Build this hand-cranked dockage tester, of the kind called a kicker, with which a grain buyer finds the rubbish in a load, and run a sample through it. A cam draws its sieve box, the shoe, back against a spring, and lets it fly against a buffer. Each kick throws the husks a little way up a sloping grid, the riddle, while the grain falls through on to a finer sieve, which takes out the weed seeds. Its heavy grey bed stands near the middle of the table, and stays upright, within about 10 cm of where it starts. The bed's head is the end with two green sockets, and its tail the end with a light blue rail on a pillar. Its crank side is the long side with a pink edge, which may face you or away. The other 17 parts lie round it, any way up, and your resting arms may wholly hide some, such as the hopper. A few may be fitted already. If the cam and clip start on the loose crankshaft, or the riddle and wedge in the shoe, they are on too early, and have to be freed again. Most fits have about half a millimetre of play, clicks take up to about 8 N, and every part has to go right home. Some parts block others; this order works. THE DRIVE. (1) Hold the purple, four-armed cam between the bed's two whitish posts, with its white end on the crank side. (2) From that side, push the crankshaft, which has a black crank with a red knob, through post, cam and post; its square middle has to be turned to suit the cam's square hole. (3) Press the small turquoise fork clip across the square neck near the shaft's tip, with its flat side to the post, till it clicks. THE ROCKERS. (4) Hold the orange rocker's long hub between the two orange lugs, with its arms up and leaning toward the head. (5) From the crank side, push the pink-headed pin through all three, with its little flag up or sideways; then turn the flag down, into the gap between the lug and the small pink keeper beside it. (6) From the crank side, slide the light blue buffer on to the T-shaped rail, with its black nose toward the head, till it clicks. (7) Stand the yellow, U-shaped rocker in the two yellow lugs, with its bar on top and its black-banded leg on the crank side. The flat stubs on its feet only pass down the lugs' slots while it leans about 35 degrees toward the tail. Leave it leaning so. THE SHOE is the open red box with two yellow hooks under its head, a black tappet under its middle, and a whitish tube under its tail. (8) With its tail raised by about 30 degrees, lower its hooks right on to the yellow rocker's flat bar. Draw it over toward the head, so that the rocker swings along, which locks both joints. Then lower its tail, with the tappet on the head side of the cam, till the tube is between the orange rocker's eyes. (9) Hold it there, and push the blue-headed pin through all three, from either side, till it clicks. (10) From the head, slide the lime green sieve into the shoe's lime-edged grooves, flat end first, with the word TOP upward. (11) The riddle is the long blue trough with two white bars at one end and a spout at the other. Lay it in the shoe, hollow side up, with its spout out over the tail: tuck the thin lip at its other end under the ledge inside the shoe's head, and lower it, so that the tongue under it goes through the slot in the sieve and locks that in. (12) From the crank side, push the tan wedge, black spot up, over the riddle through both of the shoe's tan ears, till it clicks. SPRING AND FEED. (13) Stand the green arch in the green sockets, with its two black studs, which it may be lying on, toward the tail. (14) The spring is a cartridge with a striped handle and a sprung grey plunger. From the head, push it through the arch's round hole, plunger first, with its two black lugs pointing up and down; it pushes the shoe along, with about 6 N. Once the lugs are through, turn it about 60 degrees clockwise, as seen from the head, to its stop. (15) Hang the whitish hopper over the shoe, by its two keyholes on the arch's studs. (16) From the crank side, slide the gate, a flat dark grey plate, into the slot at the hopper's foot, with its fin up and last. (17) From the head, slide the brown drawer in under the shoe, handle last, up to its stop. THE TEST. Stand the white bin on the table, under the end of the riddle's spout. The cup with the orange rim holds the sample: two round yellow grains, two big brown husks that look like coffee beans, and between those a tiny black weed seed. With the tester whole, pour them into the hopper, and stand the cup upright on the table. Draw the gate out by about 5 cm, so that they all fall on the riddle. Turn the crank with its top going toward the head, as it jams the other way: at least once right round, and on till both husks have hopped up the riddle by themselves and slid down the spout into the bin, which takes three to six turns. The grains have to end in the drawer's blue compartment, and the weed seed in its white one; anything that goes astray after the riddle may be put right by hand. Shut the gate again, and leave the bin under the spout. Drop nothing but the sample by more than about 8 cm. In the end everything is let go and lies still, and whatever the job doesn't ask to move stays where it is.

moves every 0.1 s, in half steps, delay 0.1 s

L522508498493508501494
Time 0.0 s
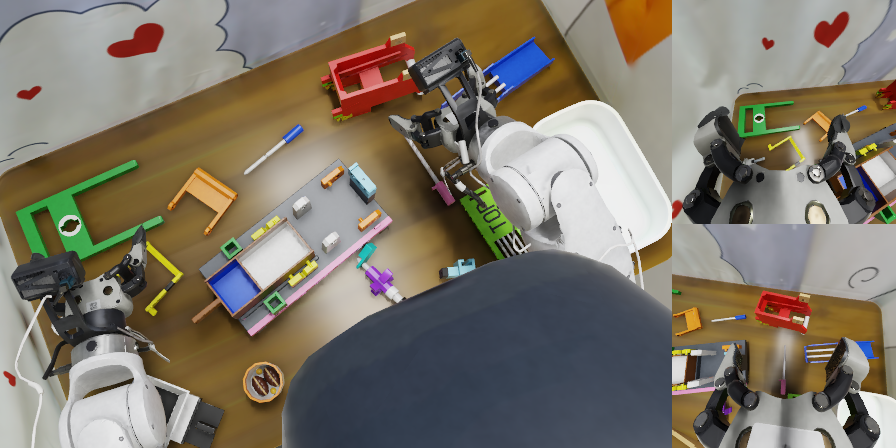C577 R530708348456557569583498555121e597701244 L418704296471528591595500531120e465693164

L544516494484514502494
L561518493480520502485
L570518492479524504488
L552510496486516503493
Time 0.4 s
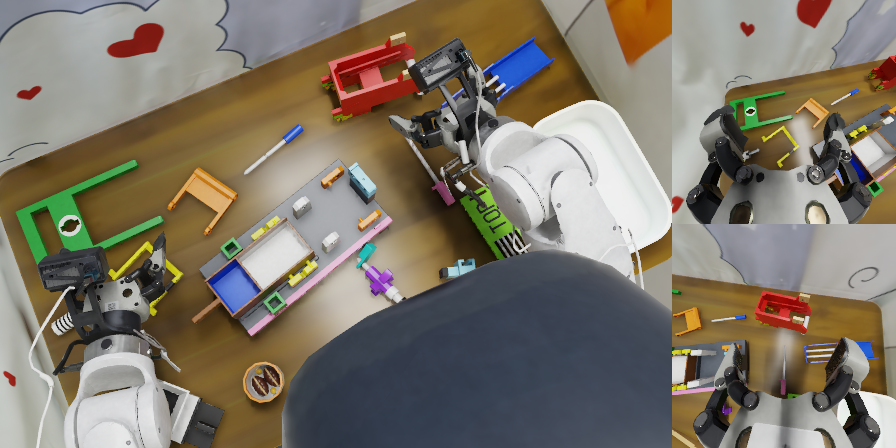C577 R530708348456557569583498555121e597701244 L427707295480538590598504520108e463692163

L552510494484516502488
L566514493479522504489
L554506496486518503493
L554504496484518502488
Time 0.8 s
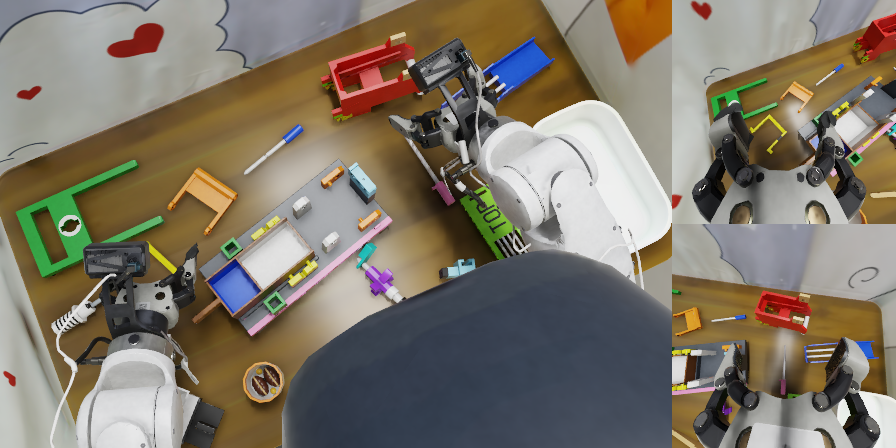C577 R530708348456557569583498555121e597701244 L439710293491550586600508506094e460692163

L563512494477522503489
L553504498486518503494
L553504498487516501488
L566512493480520502489
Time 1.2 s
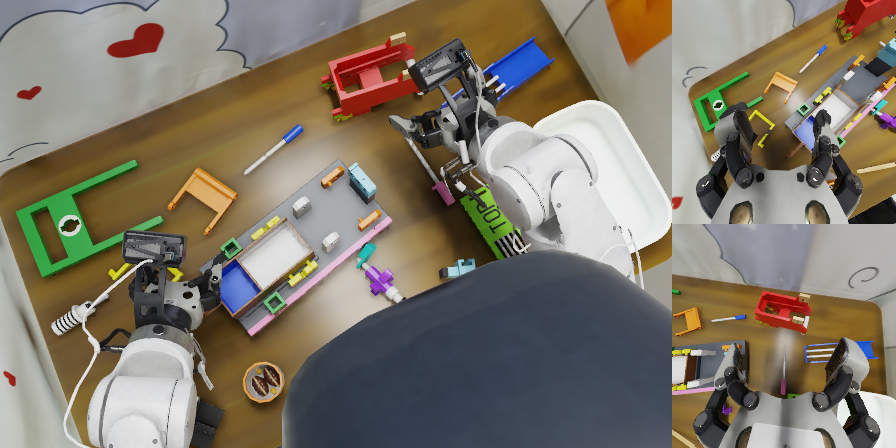C577 R530708348456557569583498555121e597701244 L450713292500561579599509492081e457693166

L555504499486518503493
L555504499486518503488
L566510493480522502489
L555506497485518500493
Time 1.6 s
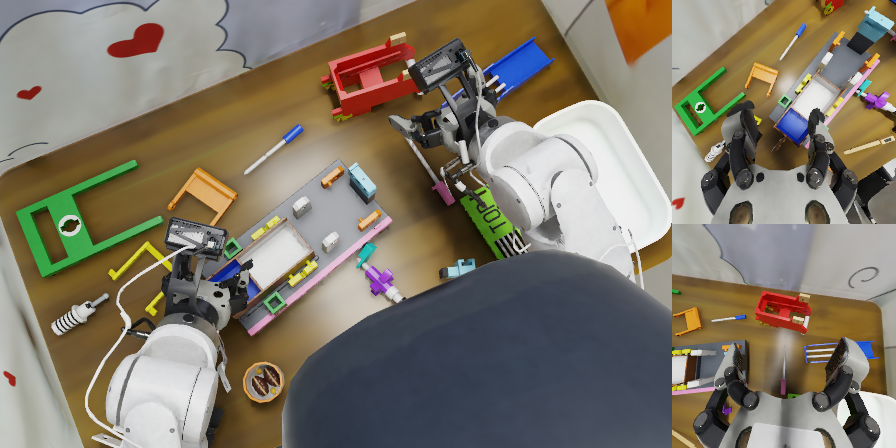C577 R530708348456557569583498555121e597701244 L461716290509572569597510478066e455694172

L553508498485518500488
L565514495480522502489
L555508499486516503494e477502545
L555508499484516502488e469498548
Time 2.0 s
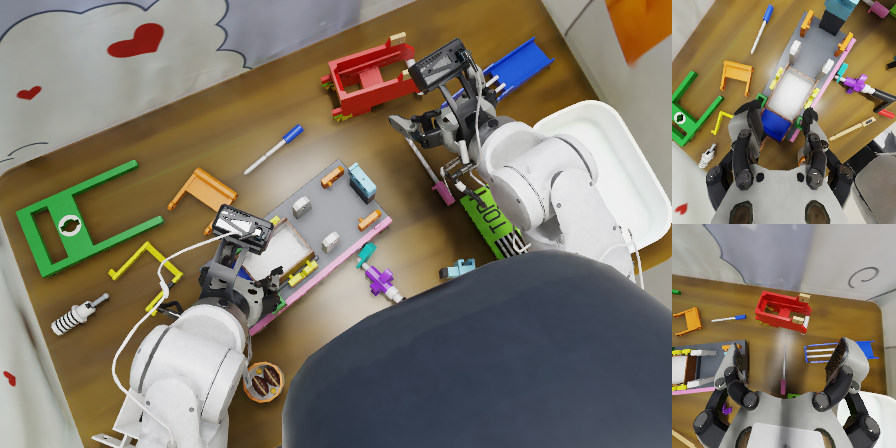C577 R530708348456557569583498555121e597701244 L473718289517580558593507464052e453696181

L560518490479522504489
L551512497484518502493
L551520497484518502495e434478559
L552532494481520505500
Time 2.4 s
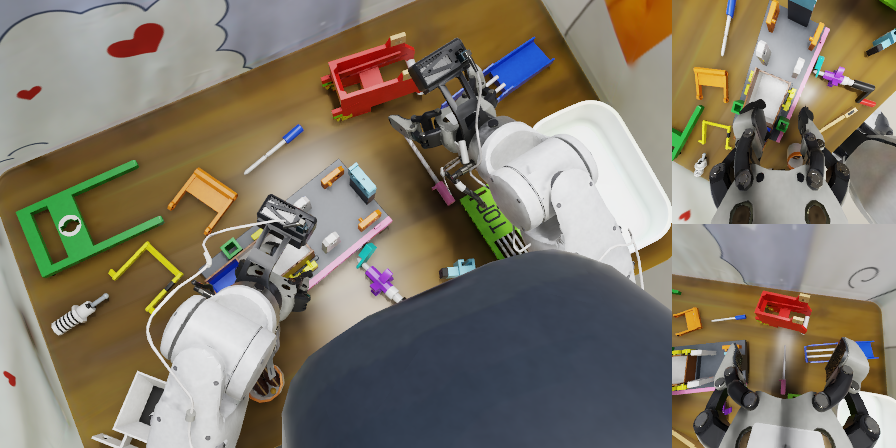C577 R530708348456557569583498555121e597701244 L485721287523587544588502452041e448695191

L545532495484518506500
L545534495485518505500
L553540492481520503500e477474571
L551538493481518505500e485474572
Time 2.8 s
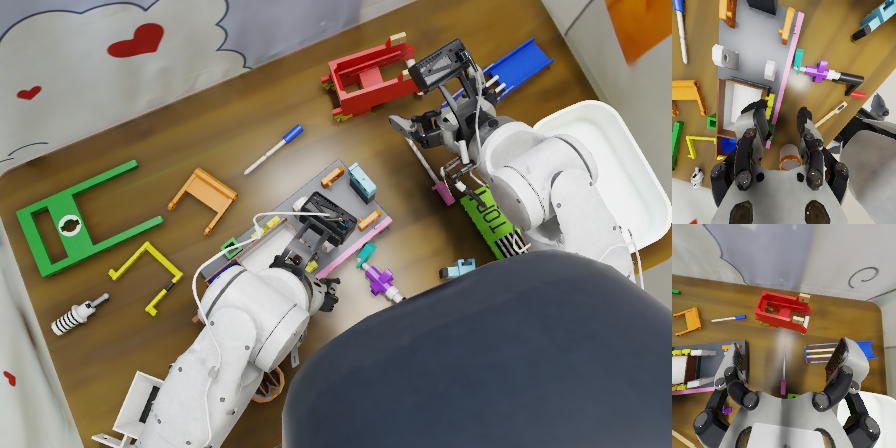C577 R530708348456557569583498555121e597701244 L495727286526592530581496441038e439691204

L542534498484516506495
L543532496486516503495
L539528495487514501500e504484547
L528522496488510502500e496478546
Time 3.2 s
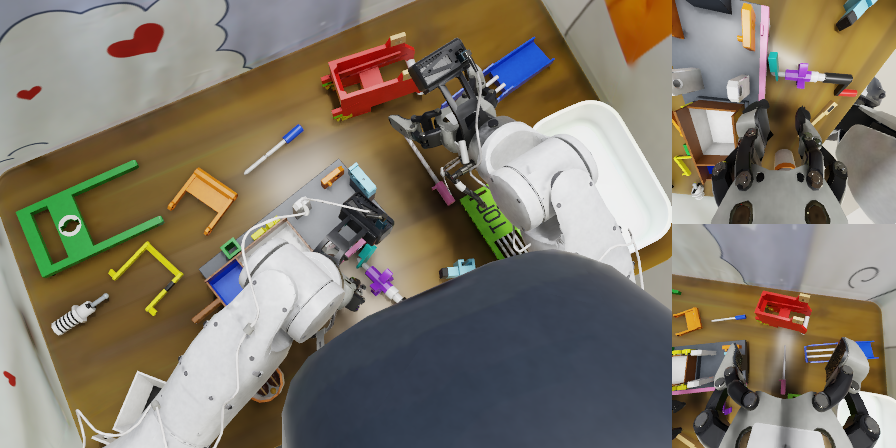C577 R530708348456557569583498555121e597701244 L505734284527595516573491433034e439687215

L517514501494506504500
L515512500495506502500
L516512498496506500500e491480531
L514512497496504500500e485472535
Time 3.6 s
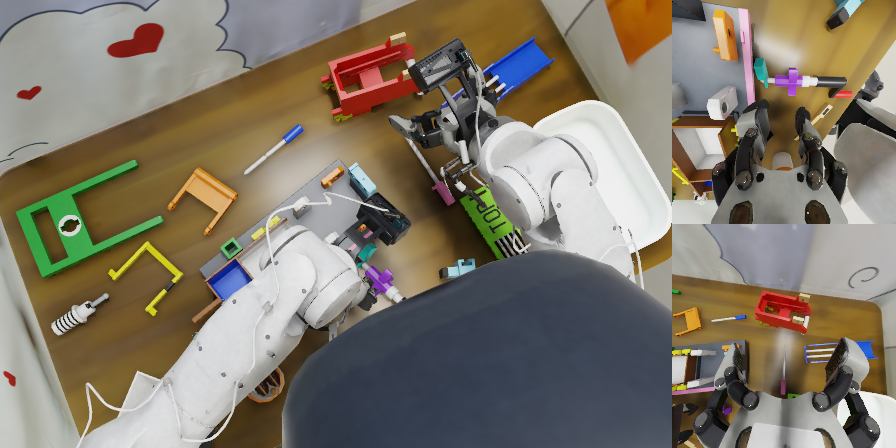C577 R530708348456557569583498555121e597701244 L509737284527596509570487430034e440685221

L504510500496504505500
L507510499495504502500
L513508499496504500500
L510508498e490472530
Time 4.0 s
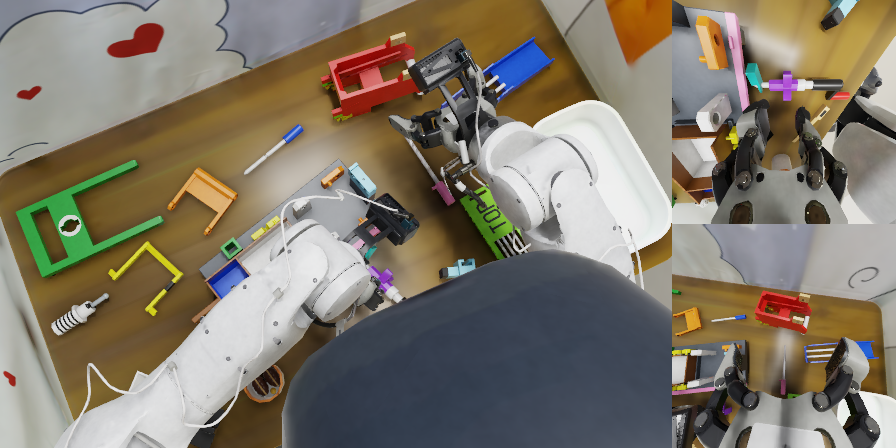C577 R530708348456557569583498555121e597701244 L511739284526596506568486428034e439682226

L505504498e484472528
L490504502
L497504501
hold
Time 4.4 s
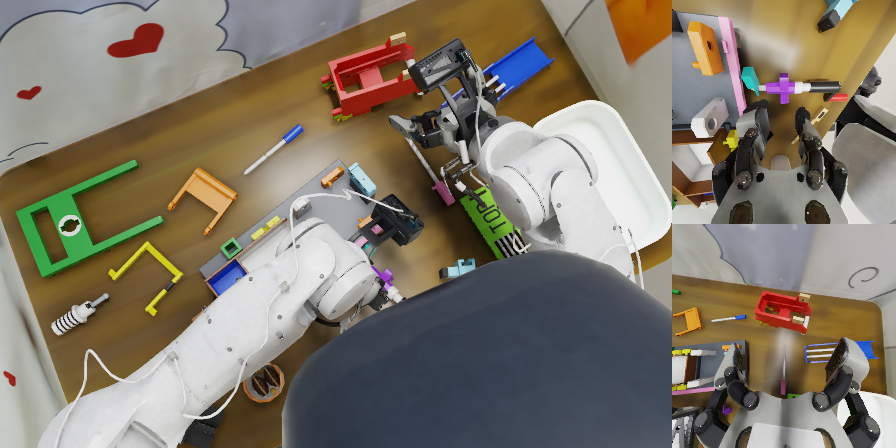C577 R530708348456557569583498555121e597701244 L512740284526596505567486427034e437678230

hold
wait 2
L505514498497502501500
L508526497
L508526497497502503500e501486518
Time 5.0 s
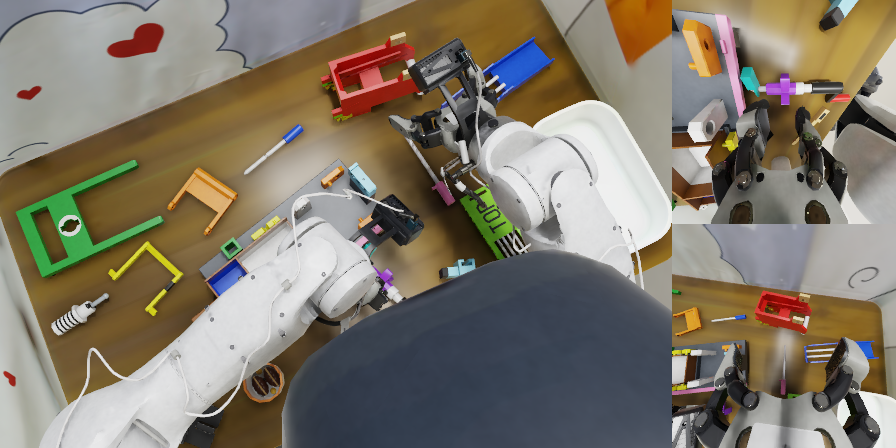C577 R530708348456557569583498555121e597701244 L513742284525597504567485427034e438678230

L505516498e493478523
L501512503
L502514501
L503516499
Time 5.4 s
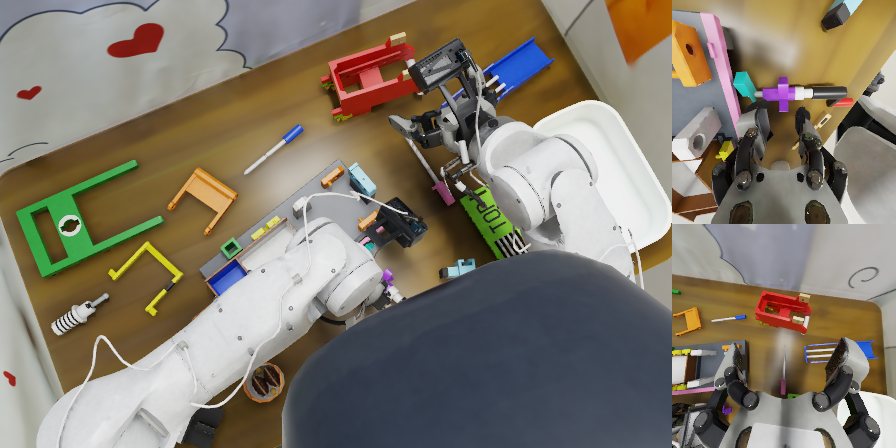C577 R530708348456557569583498555121e597701244 L514745283524597503567485427034e438676233

L504516500e495486513
L504516500e494482515
L499514502
L500508500
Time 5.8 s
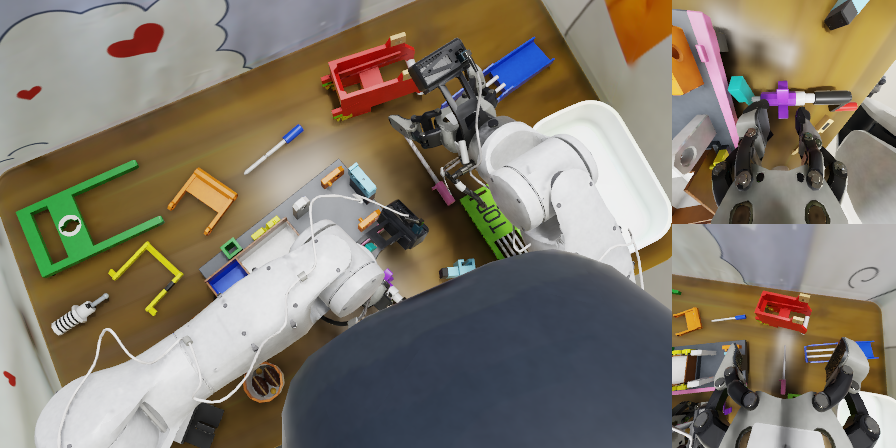C577 R530708348456557569583498555121e597701244 L515748283525597503567485427034e438674235

L503502499500500500467
L503500499500500500467
L503500499500500500480
L501500498500500500488
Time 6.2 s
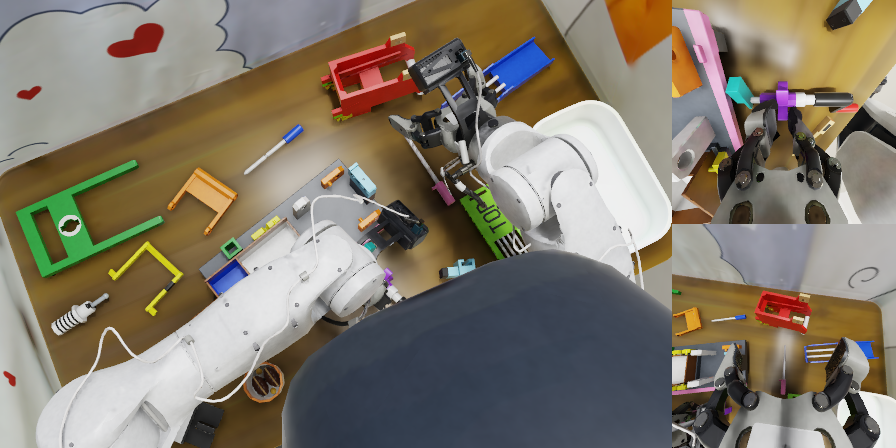C577 R530708348456557569583498555121e597701244 L515749283524597503567485427013e438674235

L501500498500500500488
L501500498500500500488
L500500500
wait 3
R496506488501490503494 L500484500501502498490
R494512474501480507494 L500466500
R496522462501474509486 L496456505506508492490
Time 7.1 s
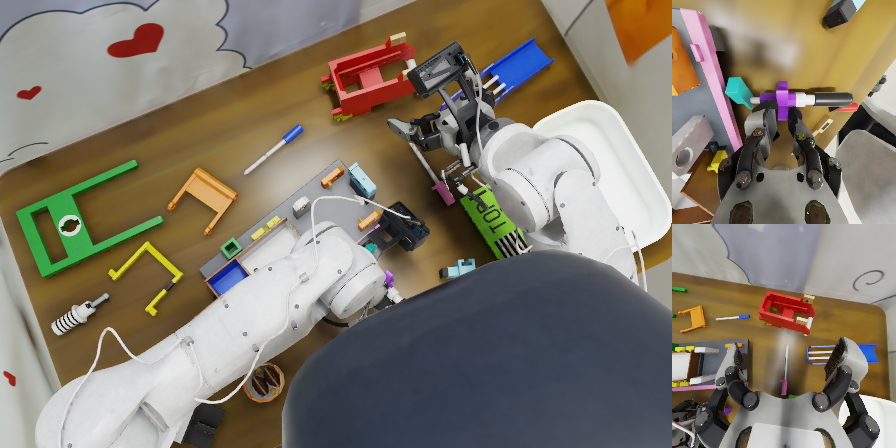C577 R529708346451556567580499560117e599700243 L515747283524597502566485427013e437674235

R497524455501470509489 L492456508510512487490
R498528452501468509484 L487470505511516483490e452474486
R498530452502468512489 L489478506516522478490e450476479
R498532452502468512484 L481486505517522479490
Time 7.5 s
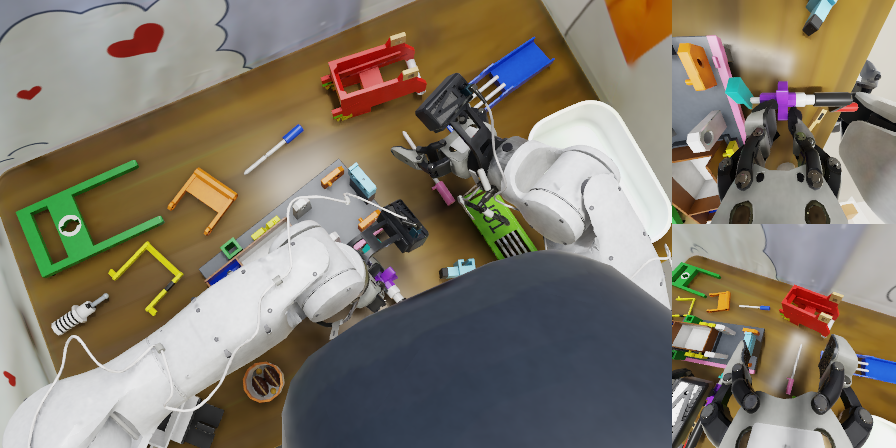C577 R526712337431549554563504577099e607697237 L514740283536593506556484419013e431671233

R497532451501466509489 L481486503517522479490
R497530451501466509484 L484484502517522479490
R496528453500468511489 L485484505517520479490
R496530453500468511484 L485486505517520479490
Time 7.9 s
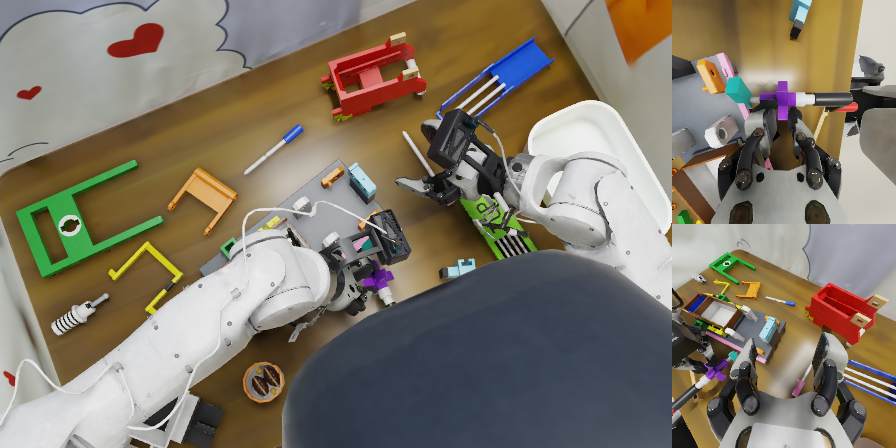C577 R524716326416542534541507591079e614694235 L512737284552585509538487408013e422668226

R496530453502466512489 L485486505516520478490
R495530450500466511484e541476537 L485488505511516483490
R493528454500466511489e542474546 L484492506509510489490
R493530449502464510484 L491496505505504493490
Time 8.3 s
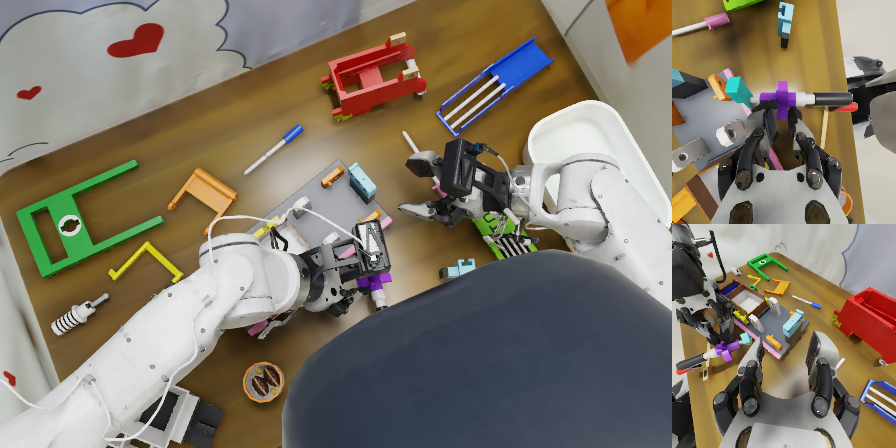C577 R522721315406532512516509598059e620691240 L510735284564576509523493403013e418667222

R492526456502468510489 L494500504
R493514475500482506494e530474547 L498498506
R498516478501484503489 L498498506
R496514472502482505490 L498498506
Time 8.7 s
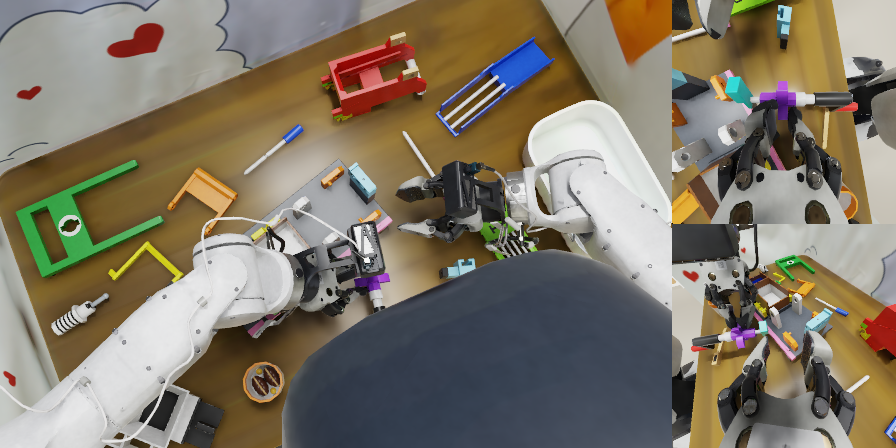C577 R521725308404527496498508600046e624687247 L509735284566575509521493403013e417667221

R497514477501484503494e518476546 L498498504
R498510484499486502500e515478543
R499508487499488502500
R498508488501492503495
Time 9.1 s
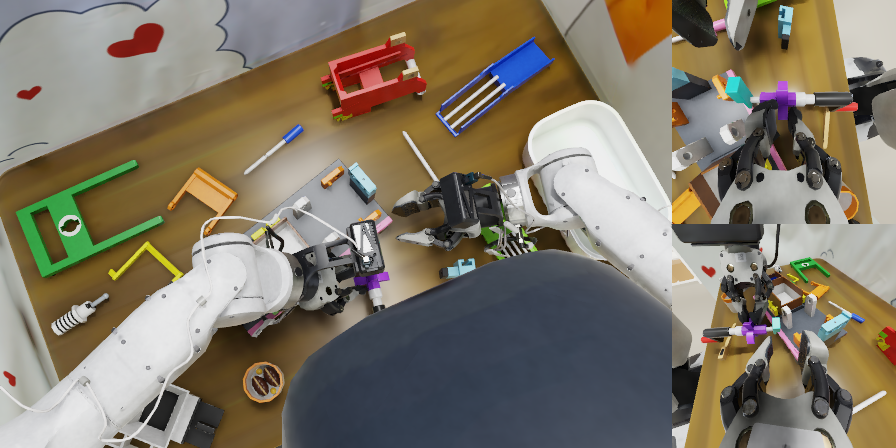C577 R520727303404523485486507599037e627683255 L509735284566575510522493403013e417667221

R498508488501492503495e506484528
R499508487501490503500e509480536
R500508489502490501500
R499504493
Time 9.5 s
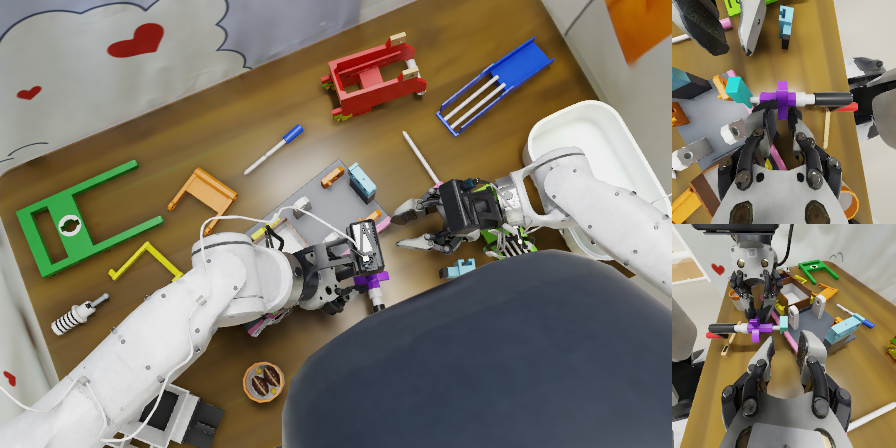C577 R520728300405521479479506598032e628681260 L509734285566575510522494403013e417667221

hold
hold
hold
R484506496494500508500
R473508493491500516500
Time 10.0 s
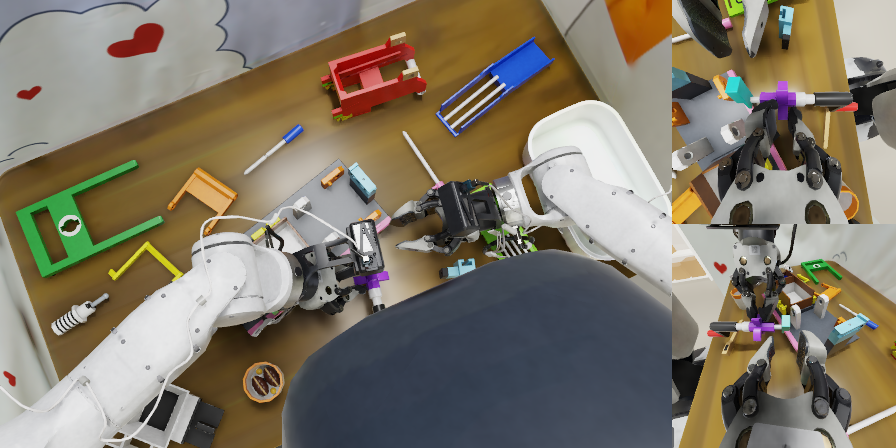C577 R519729300405520477477506597032e627681261 L509734285566575510522494403013e417667221

R473510493490500513500e479510519
R477506497495500507500e493494527
R484506498
R486502496
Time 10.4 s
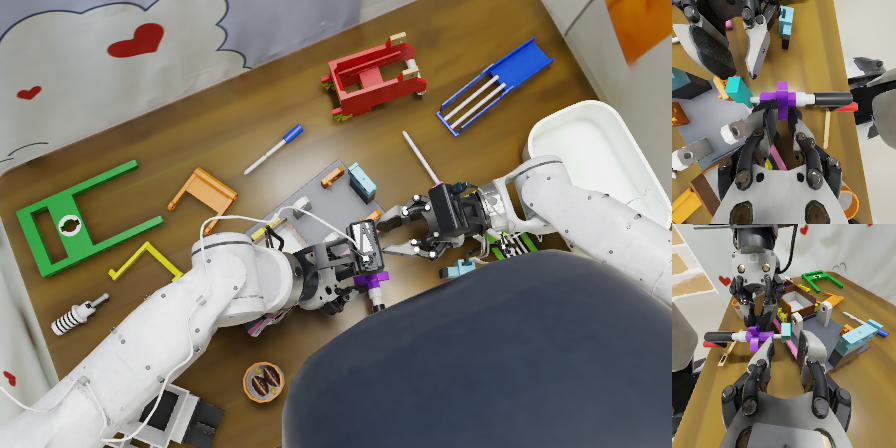C577 R515730298404511476477509597032e624683264 L509734285566575510522494403013e417667221

R486502498
R484502498e502486527
R484502498e504480532
R493504495
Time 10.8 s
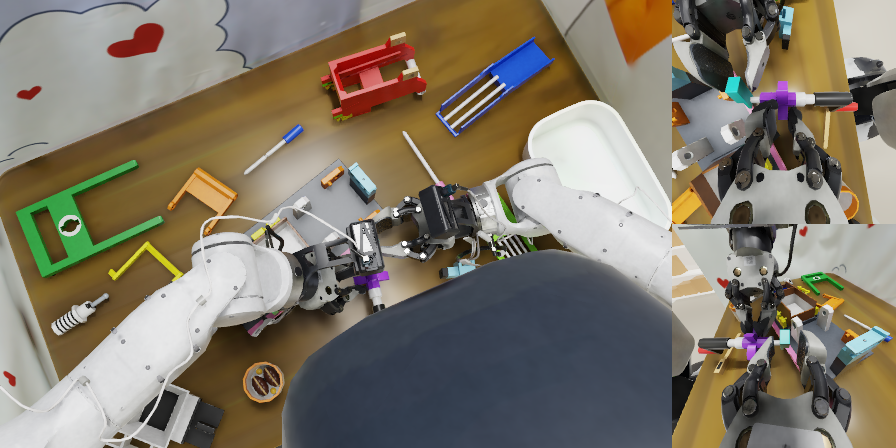C577 R511730298403511476477509597032e623683266 L509734285566575510522494403013e417667221

R496502498501500498468
R500500500500500500468
R502500501500500500483
R502500501500500500488
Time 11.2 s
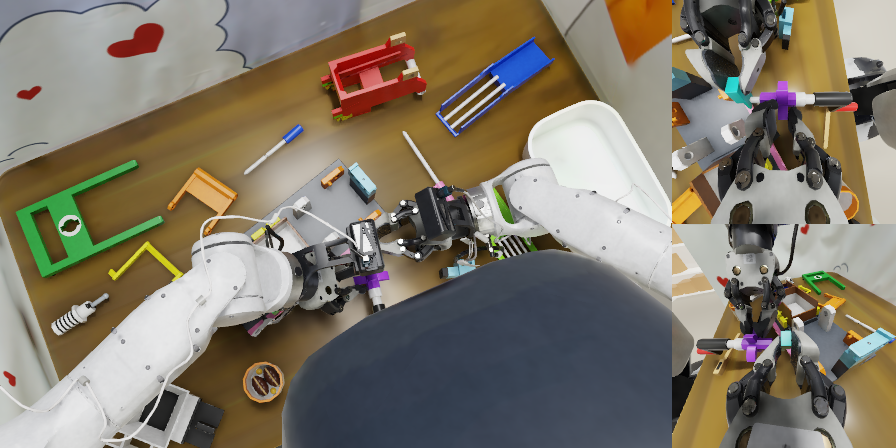C577 R510730297404512476477509597013e623682268 L509734285566575510522494403013e417667221

R500500500500500500488
R500500500500500500488
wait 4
R498500499503498488490
R496500498506498476490
R498492499506498485490
R502488501e510476522
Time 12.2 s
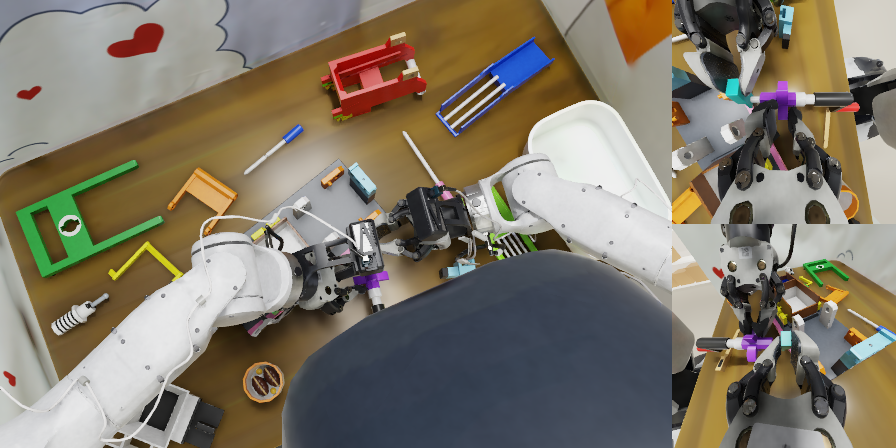C577 R510731297405521475477509597013e625680269 L509734285566575510522494403013e417667221

R503488503e510476524
R503486503
R503482503 L498504499
R503478503 L496504498
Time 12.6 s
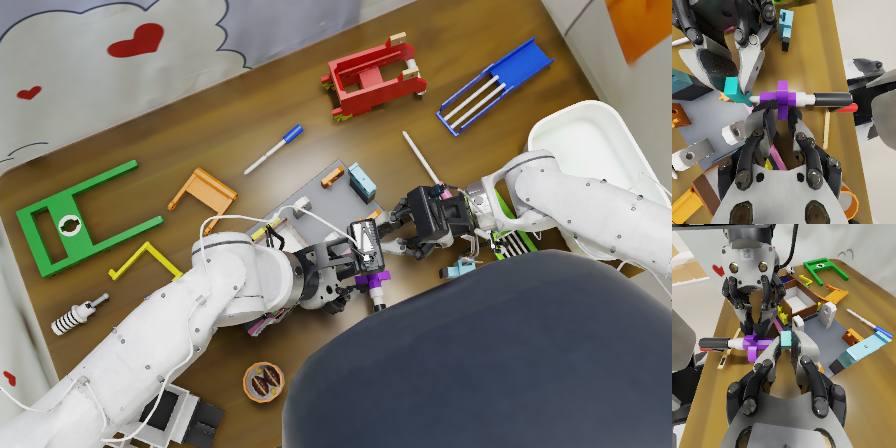C577 R511729297406522475477509597013e627676272 L509734285566574510522494403013e417667221

R505478504e511476515
R507478505e512472518
R503486503
R500494500
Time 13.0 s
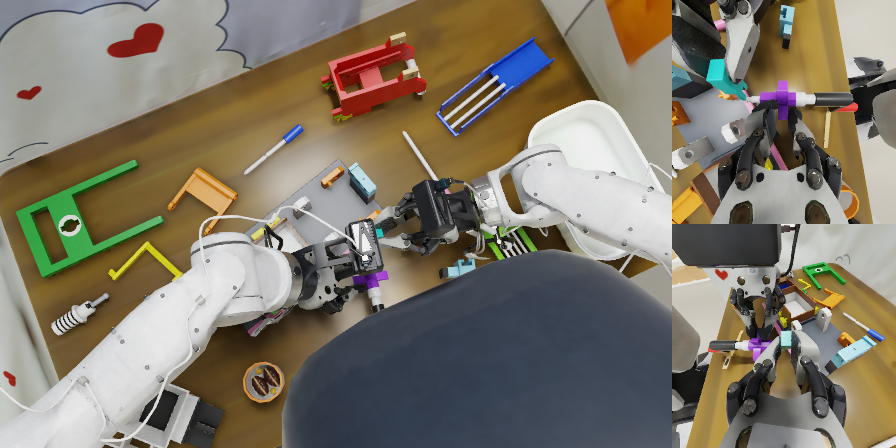C577 R512725298406522475477509597013e629672274 L509734285566575510522494403013e417667221

hold
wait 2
R502504501492506499490
R504506502484512498490
R508510497476516494490
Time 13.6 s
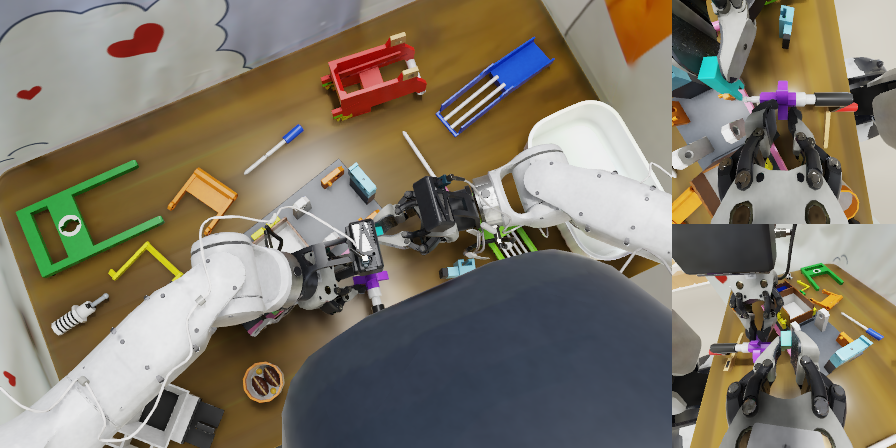C577 R512724299405521478480512597013e629671274 L509734285566575510522494403013e417667221

R510512498471520492490
R510514496471522492490
R510514496471520492490
R511514494471520492490
